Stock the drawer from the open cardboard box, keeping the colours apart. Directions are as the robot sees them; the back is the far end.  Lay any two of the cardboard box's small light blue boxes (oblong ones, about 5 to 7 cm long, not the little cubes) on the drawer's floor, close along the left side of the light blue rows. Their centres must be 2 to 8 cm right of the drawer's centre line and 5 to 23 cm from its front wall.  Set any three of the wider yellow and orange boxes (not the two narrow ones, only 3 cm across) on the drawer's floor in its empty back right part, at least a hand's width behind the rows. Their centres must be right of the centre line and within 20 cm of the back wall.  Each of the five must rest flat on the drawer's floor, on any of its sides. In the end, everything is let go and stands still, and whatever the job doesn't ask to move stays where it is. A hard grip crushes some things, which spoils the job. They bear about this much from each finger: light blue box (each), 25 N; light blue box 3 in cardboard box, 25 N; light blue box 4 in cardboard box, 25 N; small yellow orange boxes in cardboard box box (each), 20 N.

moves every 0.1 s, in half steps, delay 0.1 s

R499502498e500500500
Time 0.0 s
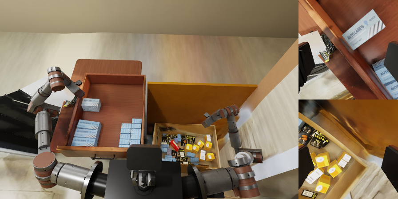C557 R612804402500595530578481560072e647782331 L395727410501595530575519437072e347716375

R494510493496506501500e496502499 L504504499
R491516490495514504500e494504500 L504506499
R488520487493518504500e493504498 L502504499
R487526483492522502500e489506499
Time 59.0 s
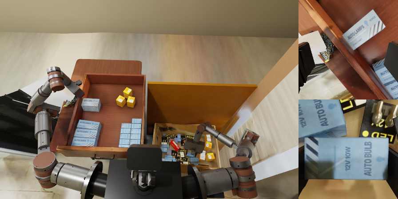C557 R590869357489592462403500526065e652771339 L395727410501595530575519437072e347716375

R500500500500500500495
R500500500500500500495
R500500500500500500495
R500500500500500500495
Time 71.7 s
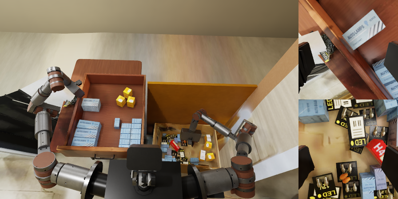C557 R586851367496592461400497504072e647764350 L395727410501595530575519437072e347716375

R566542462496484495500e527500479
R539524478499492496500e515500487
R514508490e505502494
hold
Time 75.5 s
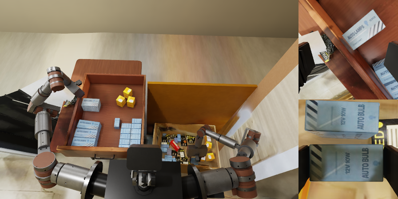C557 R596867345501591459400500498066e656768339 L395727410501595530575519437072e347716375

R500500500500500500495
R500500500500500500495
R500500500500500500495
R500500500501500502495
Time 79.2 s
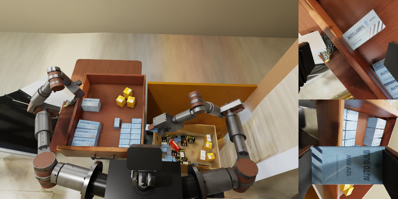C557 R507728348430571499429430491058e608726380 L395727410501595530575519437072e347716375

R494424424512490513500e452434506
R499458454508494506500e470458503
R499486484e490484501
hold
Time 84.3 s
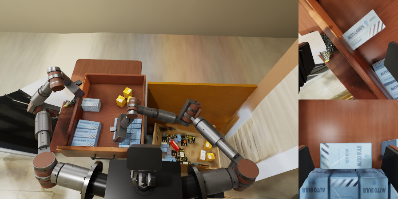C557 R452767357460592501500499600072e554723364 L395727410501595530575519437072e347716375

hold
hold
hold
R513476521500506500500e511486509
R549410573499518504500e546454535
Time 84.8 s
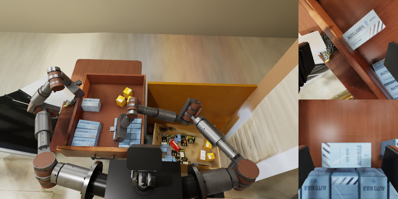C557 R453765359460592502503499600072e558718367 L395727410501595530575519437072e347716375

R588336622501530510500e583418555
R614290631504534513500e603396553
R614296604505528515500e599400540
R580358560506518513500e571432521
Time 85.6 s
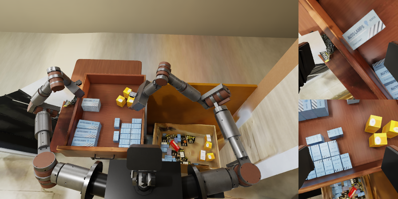C557 R479718386452587515527499596072e579697376 L395727410501595530575519437072e347716375

hold
hold
hold
hold
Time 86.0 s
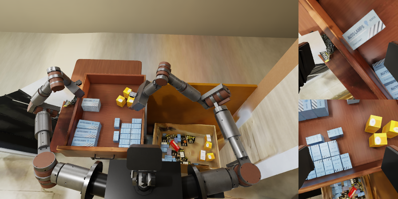C557 R479718386452587515527499596072e579697376 L395727410501595530575519437072e347716375

hold
hold
hold
hold
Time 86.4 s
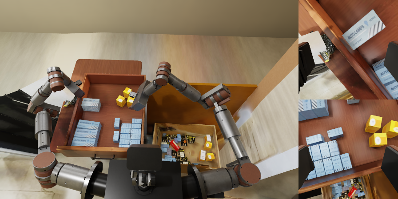C557 R479718386452587515527499596072e579697376 L395727410501595530575519437072e347716375

hold
hold
hold
hold
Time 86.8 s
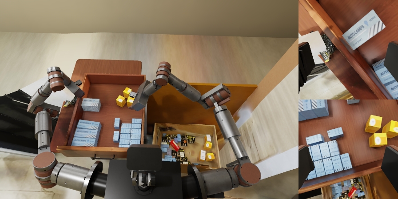C557 R479718386452587515527499596072e579697376 L395727410501595530575519437072e347716375

done
